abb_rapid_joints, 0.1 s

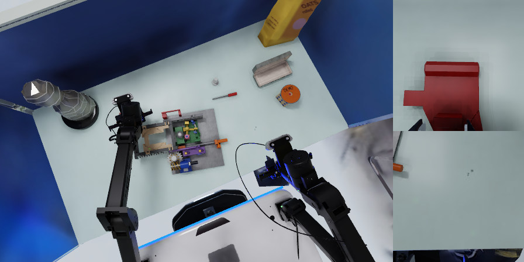R joints 8 55 60 -67 3 7, 222 -282 196, 48 -1 -88, -1 -100 0, 35. L joints -20 143 124 -40 -20 -15, 581 142 36, 55 14 -82, 3 -99 -15, 31. Camera 284 -35 968, 14 -6 -99, -37 -93 0
T_ROB_R: MoveAbsJ [8.4,54.6,60.1,-67.0,3.4,7.2], vmax, fine, tool0;
T_ROB_R: g_MoveTo 35.0;
T_ROB_L: MoveAbsJ [-19.7,143.0,124.3,-40.1,-19.5,-14.9], vmax, fine, tool0;
T_ROB_L: g_MoveTo 31.2;

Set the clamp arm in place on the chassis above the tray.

T_ROB_R: g_MoveTo 35.4;
T_ROB_L: MoveAbsJ [-19.5,144.5,125.6,-39.6,-19.1,-14.1], vmax, fine, tool0;
T_ROB_L: g_MoveTo 31.0;
